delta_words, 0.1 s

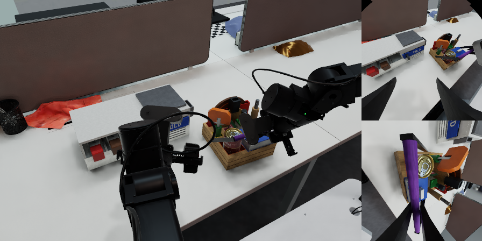R 231 489 532, -23 82 53, -30 -58 76, 16. L -34 430 408, 12 50 86, 99 0 -14, 82. Camera 631, 0 65 76, 100 0 0

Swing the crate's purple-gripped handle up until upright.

R left 9 up 24 away 29 tipnear 6 ccw 1 tipright 4 open 1 L right 0 tipaway 0 open 1
